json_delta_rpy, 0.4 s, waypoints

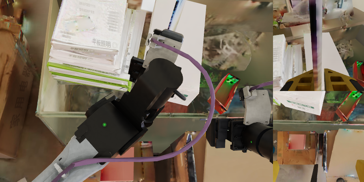R 280 -302 305, 46 2 -89, 1 -100 -2, 93. L 428 -134 378, 86 -39 -34, -39 -92 6, 4. Camera 148 -8 856, 37 -12 -92, -5 -99 11

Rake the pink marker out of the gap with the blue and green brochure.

{"right": {"position": {"x": 0.0, "y": 0.0, "z": 0.1}}, "left": {"position": {"x": -8.6, "y": -3.0, "z": 3.3}, "rotation": {"roll": 3.7, "pitch": -1.1, "yaw": -1.5}, "grip": 0.00}}
